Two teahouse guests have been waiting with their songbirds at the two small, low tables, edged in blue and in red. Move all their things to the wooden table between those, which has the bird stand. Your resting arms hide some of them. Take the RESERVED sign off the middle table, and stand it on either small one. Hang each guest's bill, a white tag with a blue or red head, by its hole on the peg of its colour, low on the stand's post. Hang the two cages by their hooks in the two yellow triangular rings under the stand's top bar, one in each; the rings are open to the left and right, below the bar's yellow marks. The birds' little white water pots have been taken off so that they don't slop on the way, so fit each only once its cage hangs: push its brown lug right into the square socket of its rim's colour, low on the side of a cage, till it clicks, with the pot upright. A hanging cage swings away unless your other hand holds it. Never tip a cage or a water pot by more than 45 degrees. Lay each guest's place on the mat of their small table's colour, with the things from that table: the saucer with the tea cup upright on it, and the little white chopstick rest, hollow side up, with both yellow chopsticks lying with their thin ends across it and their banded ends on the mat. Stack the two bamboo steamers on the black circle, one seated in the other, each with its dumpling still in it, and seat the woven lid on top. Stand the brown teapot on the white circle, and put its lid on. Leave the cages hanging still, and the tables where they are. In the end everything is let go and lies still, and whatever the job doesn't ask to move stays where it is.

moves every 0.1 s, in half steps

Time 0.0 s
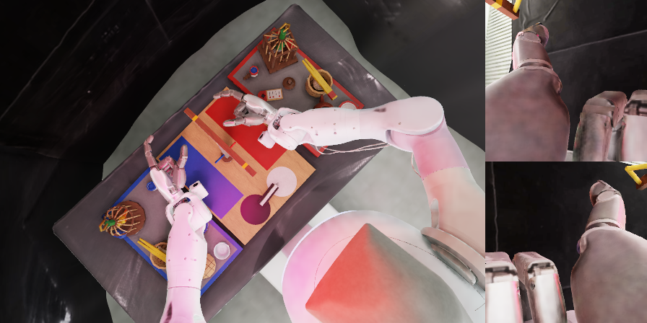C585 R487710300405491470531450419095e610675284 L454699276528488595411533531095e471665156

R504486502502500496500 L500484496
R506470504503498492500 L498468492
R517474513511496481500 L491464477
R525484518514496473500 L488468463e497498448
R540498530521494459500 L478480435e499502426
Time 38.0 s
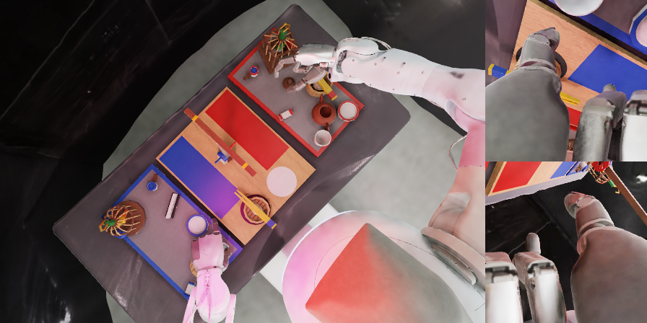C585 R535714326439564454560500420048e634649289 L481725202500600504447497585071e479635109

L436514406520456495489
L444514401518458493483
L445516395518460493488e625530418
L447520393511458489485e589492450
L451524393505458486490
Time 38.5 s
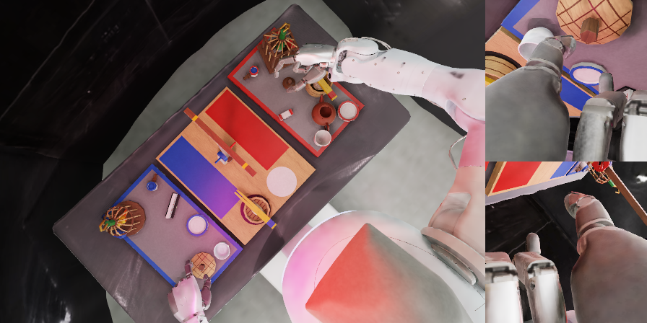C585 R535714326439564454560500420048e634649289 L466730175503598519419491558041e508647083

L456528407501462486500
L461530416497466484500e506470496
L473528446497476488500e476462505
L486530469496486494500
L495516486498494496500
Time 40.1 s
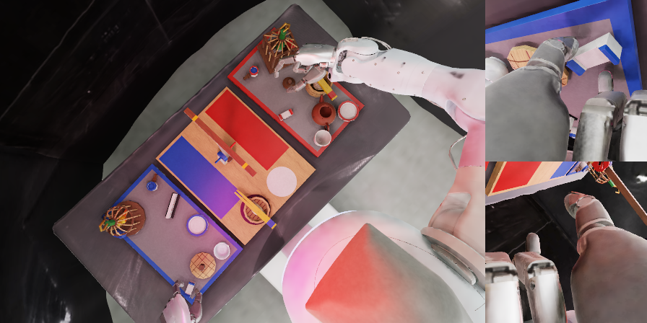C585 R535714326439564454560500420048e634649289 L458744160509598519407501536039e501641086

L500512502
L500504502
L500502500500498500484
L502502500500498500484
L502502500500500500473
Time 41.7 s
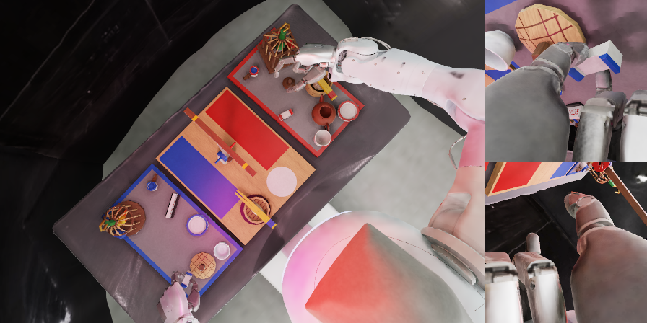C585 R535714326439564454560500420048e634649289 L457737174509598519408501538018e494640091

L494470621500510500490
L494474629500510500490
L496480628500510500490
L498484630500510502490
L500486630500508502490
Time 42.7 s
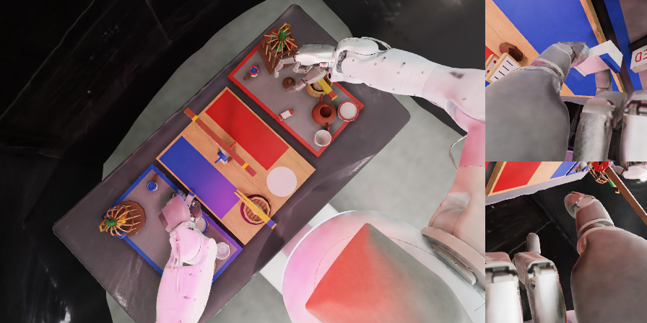C585 R535714326439564454560500420048e634649289 L461734237510598519408502540018e466639146

L533524586500482500490
L516520565500488504490
L513530541500496502490
L505538518
L504538506e515506543
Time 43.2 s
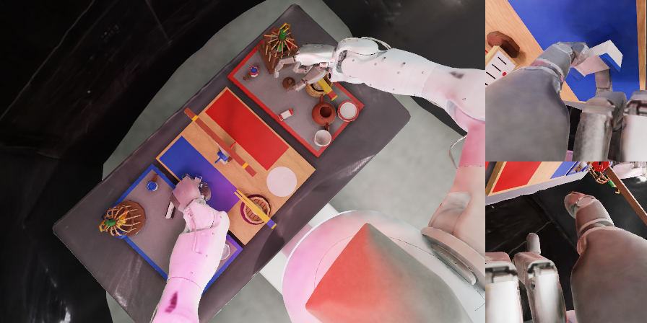C585 R535714326439564454560500420048e634649289 L464742248508598519405501533018e470636171

L502530500e517494543
L502516504
L500510500
L500504500
L500500500500500500514e514480527
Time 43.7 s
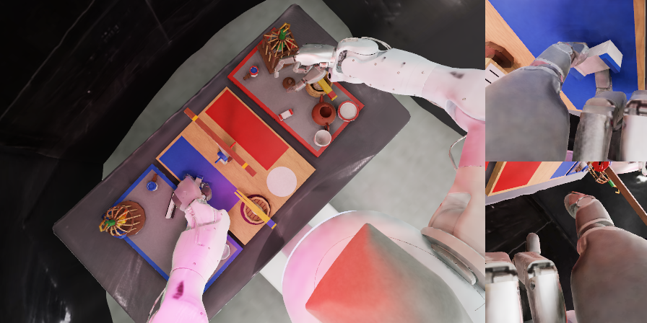C585 R535714326439564454560500420048e634649289 L464745248508598519405501532018e472635176

L500498500500500500505e518474533
L500494504500500500516
L500496502500500500512
L502498500500500500507
Le509490513
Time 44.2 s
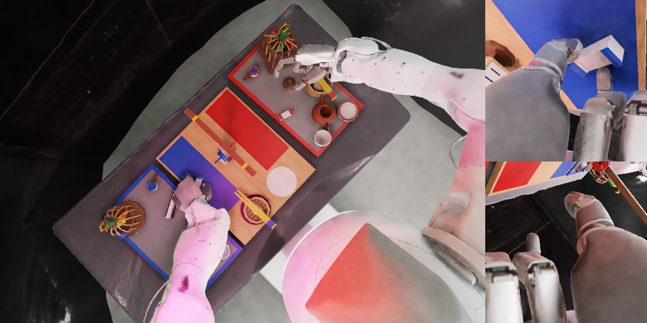C585 R535714326439564454560500420048e634649289 L464745248508598519405501532030e474632180

Le509492513
hold
hold
hold
L502480498500506500500
L506460496500510502500
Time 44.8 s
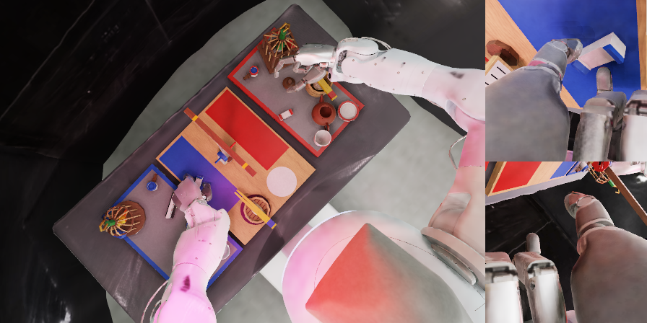C585 R535714326439564454560500420048e634649289 L465742248508598519406501535030e475628181

L517452489502528506500
L533456482502546506500e514438497
L549462475502560508500e518442501
L560468472503574512500
L568474468503576512500
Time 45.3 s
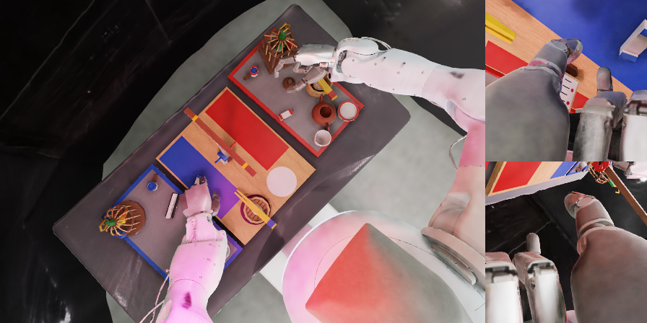C585 R535714326439564454560500420048e634649289 L477732242510598517438493578030e478615179

L570474468505576512500
L572474465505576512500
L574476465503574512500
L574476465503576512500e512474495
L574476465503576512500e505478486
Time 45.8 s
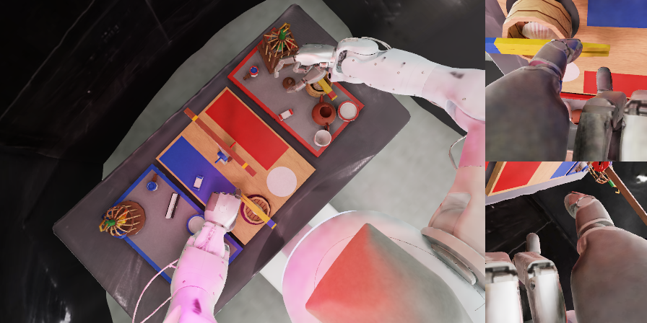C585 R535714326439564454560500420048e634649289 L497725234510599513506487599030e483607181

L568478470503574510500
L566480472503576510500
L555492477505566510500e502496500
L543502481502554508500e487510489
L525518488502532506500
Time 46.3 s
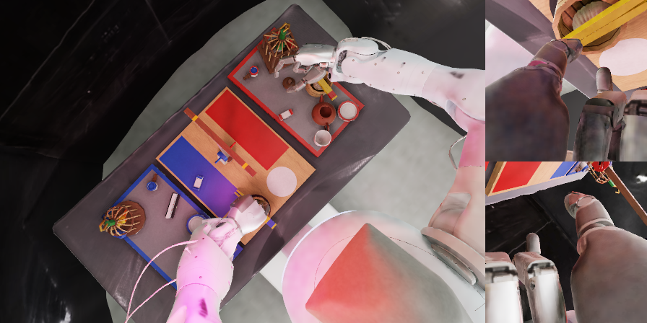C585 R535714326439564454560500420048e634649289 L512723228508599510561487578030e485605181

L516528495502518504500
L508518498500508500500e484522497
L502504500e485512487
hold
hold
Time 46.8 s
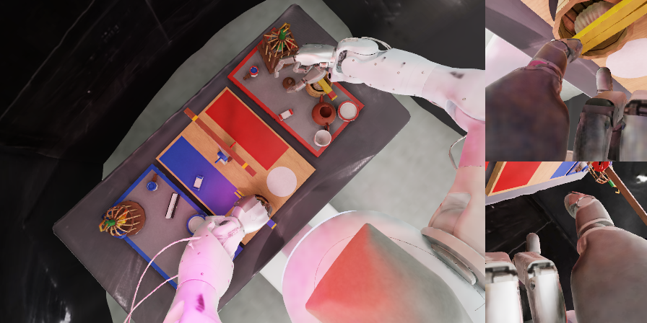C585 R535714326439564454560500420048e634649289 L513726227508599510566487574030e482609181

hold
L502514500
L502528498500498500500
L502530498
L502528500e477532487
L502524502e475532484
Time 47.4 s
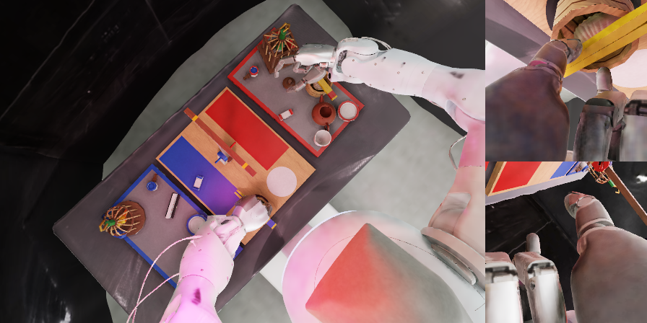C585 R535714326439564454560500420048e634649289 L514732227508599510565487575030e480614182

L500522502
L500512500
L500504498
L500502500500498500490
L500502500500498500490e489510485
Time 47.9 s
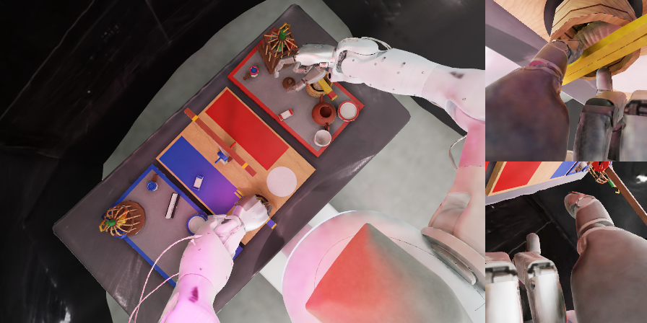C585 R535714326439564454560500420048e634649289 L514734227508599510565487575025e478617181

L500502498500500500474e487510483
L500500498500500500479
L500500500500500500486
L500500500500500500486
L500500500500500500486
hold
L498484502
L496466502
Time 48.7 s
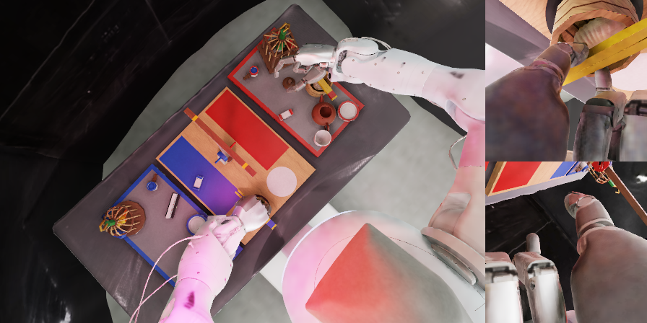C585 R535714326439564454560500420048e634649289 L514732227508599510565487575018e477616178

L483460509500494502490
L475460514500490502490
L457472523502484504490
L444486530502480504490
L426502537502476504490e487514483
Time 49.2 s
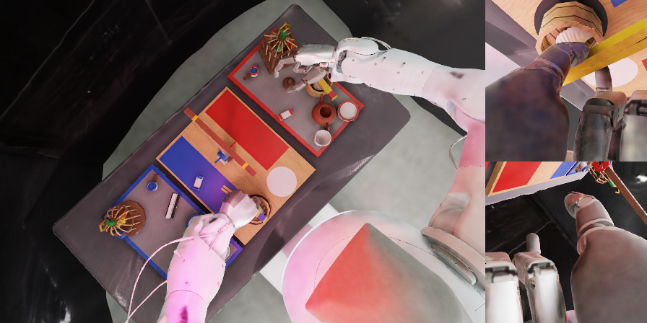C585 R535714326439564454560500420048e634649289 L503725233504599512555488583018e477612174

L415512543502474504490e483526489
L415522543502472504490
L417530543504472504490
L434538534502478504490
L451544525502482504490
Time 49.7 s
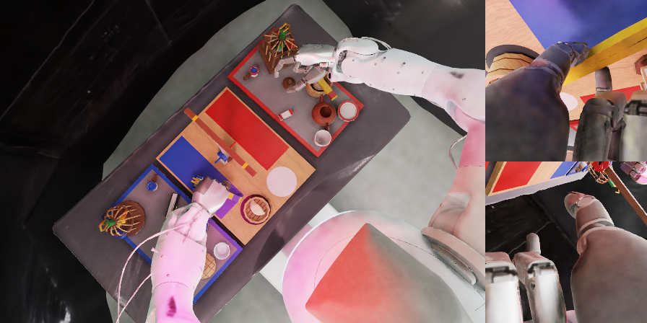C585 R535714326439564454560500420048e634649289 L482733244497599515534487593018e474621175

L473540516502488502490
L488536507
L496520502
L500506500
hold
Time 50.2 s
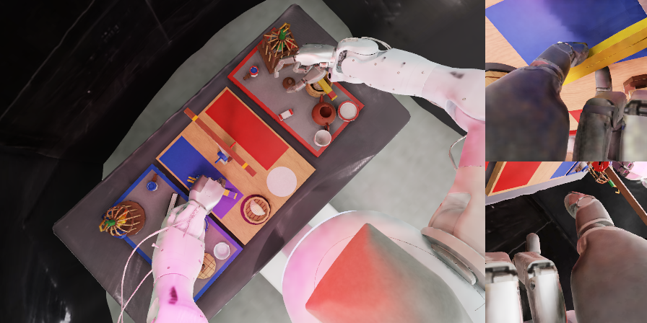C585 R535714326439564454560500420048e634649289 L479738245496599515531487594018e474627177

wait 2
L502514500
L502526498500498498490
L502526498
L500520500
L500512500
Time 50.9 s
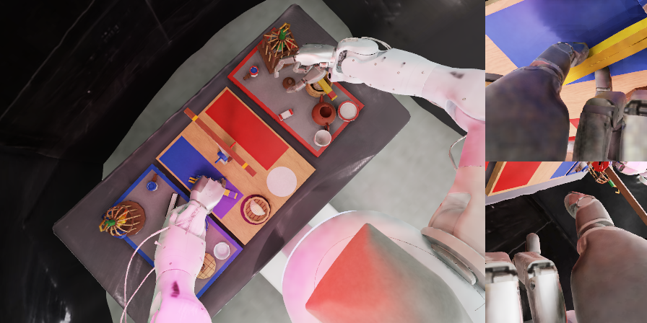C585 R535714326439564454560500420048e634649289 L479744245496599515530487594017e474630178

L500504500
L500500500502500500514
L500498500500500500505
L500498500500498500513
L500496500500498500509
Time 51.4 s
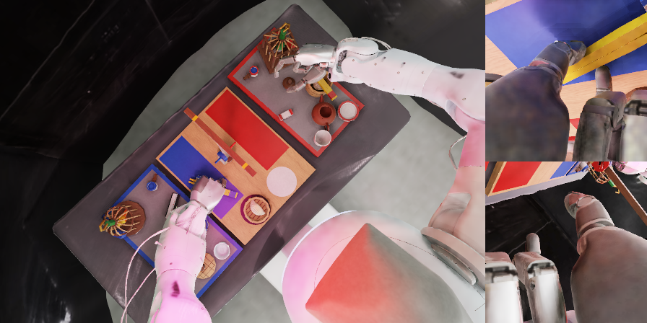C585 R535714326439564454560500420048e634649289 L479743245497599516530486595024e473630178

L500498500500500500505
hold
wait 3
L498478496
L498458492498496500500
L487454481498488500500
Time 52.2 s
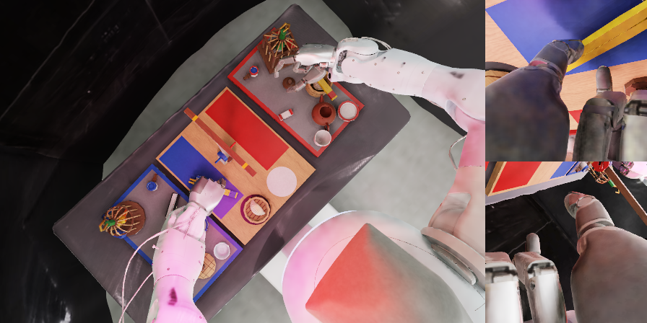C585 R535714326439564454560500420048e634649289 L479738243496599515527487595027e473626175

L480460467496482498500
L469472452494474496519
L462482440492470497519
L458488433492470497531
L458486433492468497523
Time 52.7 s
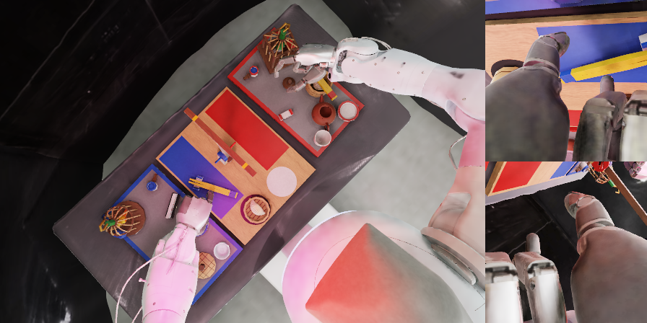C585 R535714326439564454560500420048e634649289 L470732228497600507503493600060e471618162

L460488432492468497532
L460488434492468497523
L467498446494472496513
L473506458494476496500
L484522471496484498500
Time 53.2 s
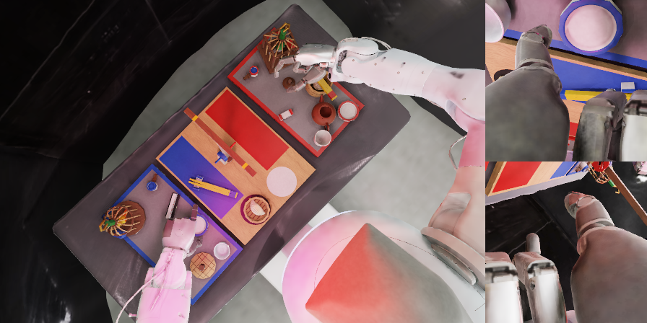C585 R535714326439564454560500420048e634649289 L462732213499600500478500598088e470615151

L491532485498492500500
L498522492
L500504500
hold
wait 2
L498514500500496500500
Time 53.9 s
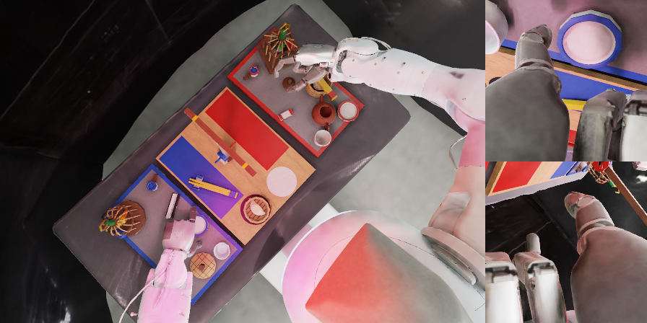C585 R535714326439564454560500420048e634649289 L461736212499600499475501597088e469618152

L498528498500492500500
L500532496500494498500
L500528500
L500526500
L500524500
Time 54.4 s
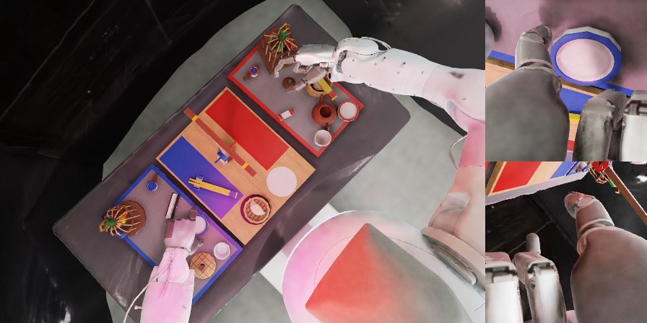C585 R535714326439564454560500420048e634649289 L460743212500600499472501596088e468623154

L502514500
hold
L500500500500498502484
L500500500500498500484
L500500498500500500479
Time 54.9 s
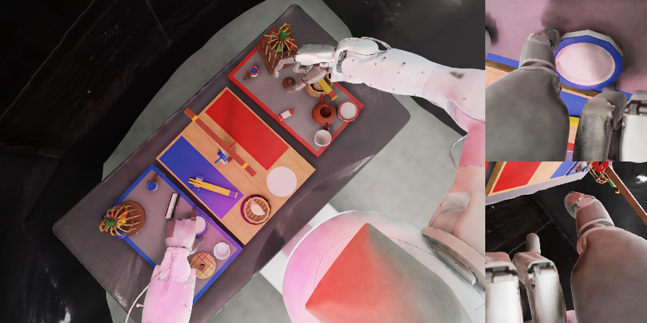C585 R535714326439564454560500420048e634649289 L461744212500600499471501596072e468624155

L500500498500500500487
L500500498500500500493
L500500498500500500493
L500500498500500500493
hold
L498482504
L499462508
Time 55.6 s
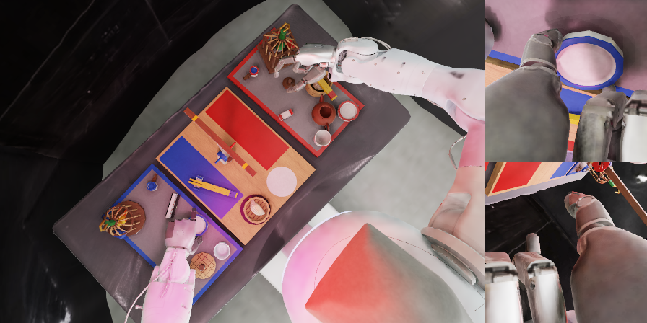C585 R535714326439564454560500420048e634649289 L461743212500600499471501596070e468623154

L494456526
L488460539
L482470569
L478478594
L477488612
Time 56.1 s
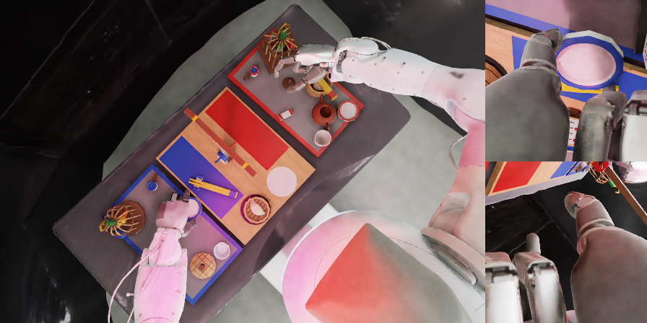C585 R535714326439564454560500420048e634649289 L456733230500600499471500596070e470621161

L473494620500498500490
L474498624
L476502624
L479508610
L482514595500498498490
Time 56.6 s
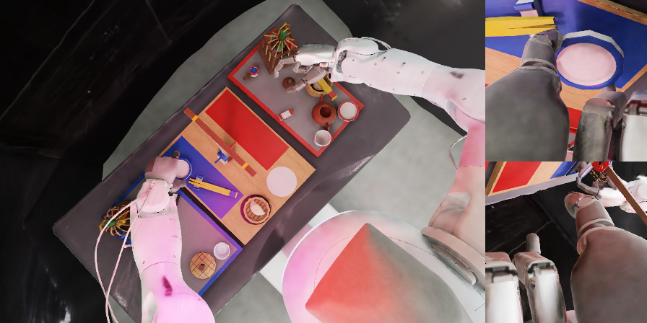C585 R535714326439564454560500420048e634649289 L448733261500600500469500595070e475633181

L490526565
L498534538
L499538516
L502540506
L504532500
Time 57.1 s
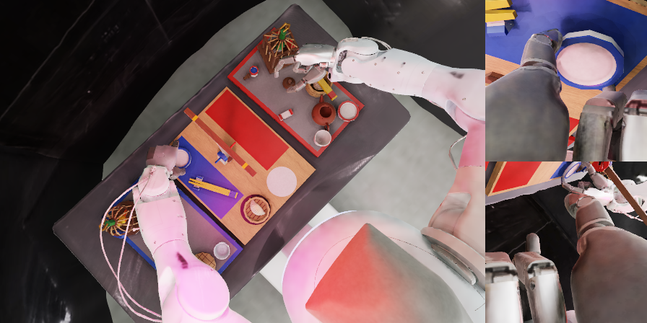C585 R535714326439564454560500420048e634649289 L446741268500600499469501595070e480646189

L504522500
L500510502500500500505
L502504502
L502500500500500500514
L502500500500500500505
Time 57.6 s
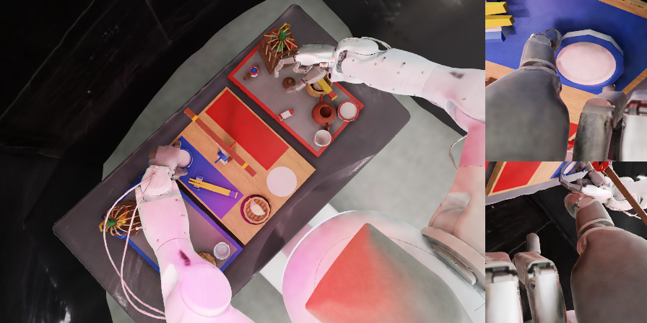C585 R535714326439564454560500420048e634649289 L447744268500600499469501595073e480649189

L500498500500500500511
L498498500500500500511
L498498500500500500506
hold
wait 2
L504482496
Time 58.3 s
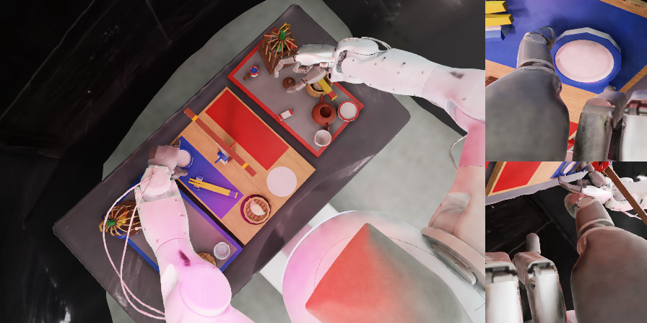C585 R535714326439564454560500420048e634649289 L447743268500600499469501595081e480647188

L505466492
L508458475500502502500
L517460457
L530464428502504500500
L542472405502506500500
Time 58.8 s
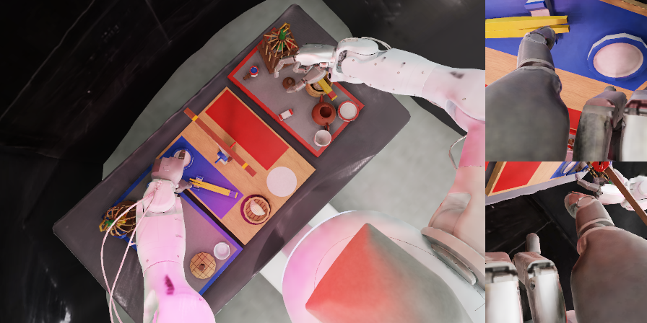C585 R535714326439564454560500420048e634649289 L454734255500600499472501596081e474630178

L549478391500506500496
L551480387502506500500
L553482384502506500494
L555482384502506500500
L555482386502506500495
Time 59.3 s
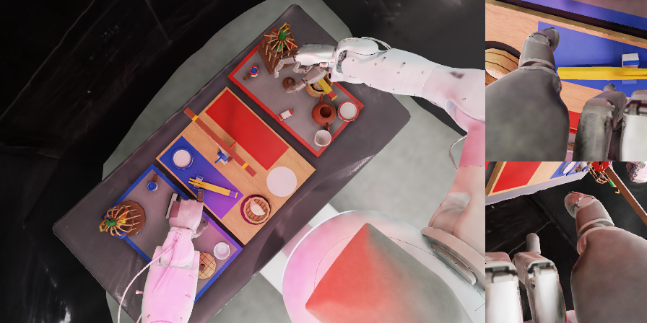C585 R535714326439564454560500420048e634649289 L469729224500600499479501598074e471614157

L553482386502504500500
L551484391502506500500
L551486393502506500500
L541496415500504500500
L530506438500504500500
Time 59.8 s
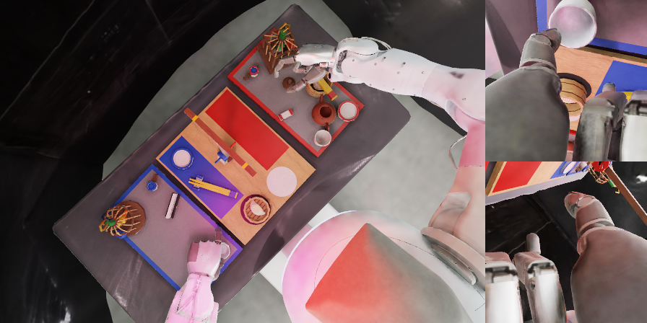C585 R535714326439564454560500420048e634649289 L481727199500600500483500599072e474607140

L520518461
L511528479
L505518492
L502504498
hold
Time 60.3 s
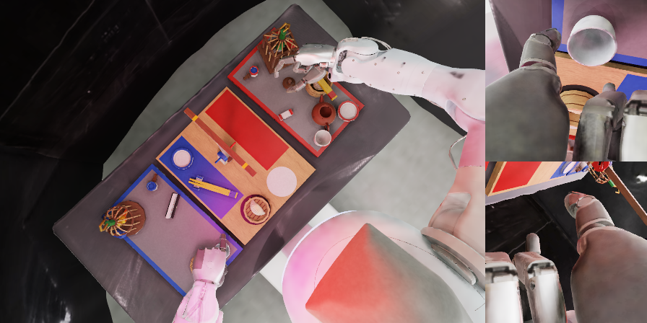C585 R535714326439564454560500420048e634649289 L483731193500600500485500599072e473610139

hold
L498514502
L498530502
L500532500
L500528500
L500524500
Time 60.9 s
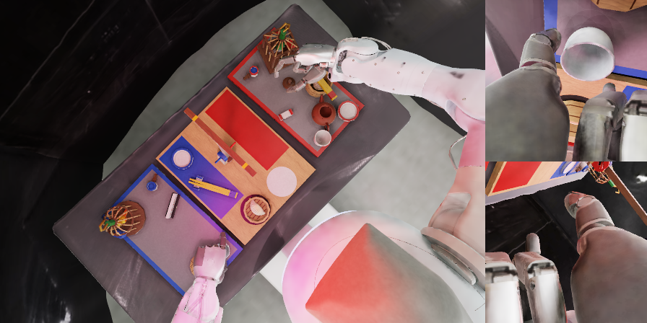C585 R535714326439564454560500420048e634649289 L483737193500600500485500599072e471615141

L500522500
L500512500500502500495
L502504500500502500495
L502500500500500500484
L500500500500500500486
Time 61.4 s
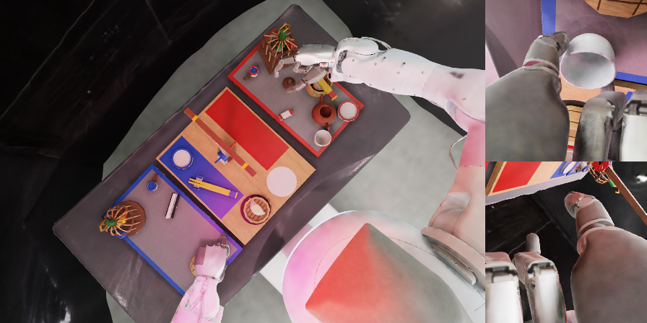C585 R535714326439564454560500420048e634649289 L483740193500600500485500599054e470617142

L500500500500500500481
L500500500500500500488
L500500500500500500491
L500500500500500500491
L500500500500500500491
hold
L496482504
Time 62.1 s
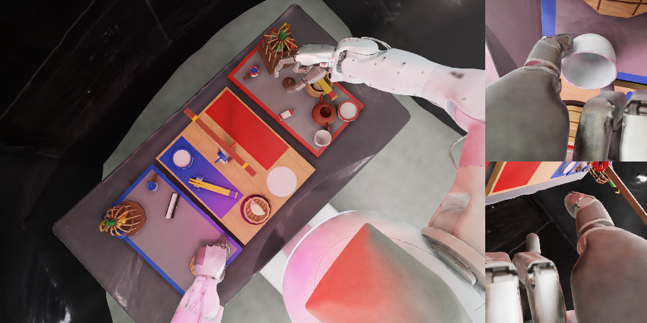C585 R535714326439564454560500420048e634649289 L483739193500600500485500599050e470616142

L495466508
L488462527502498502490
L481464543500496502490
L466474570500496500490
L456482593500494500490
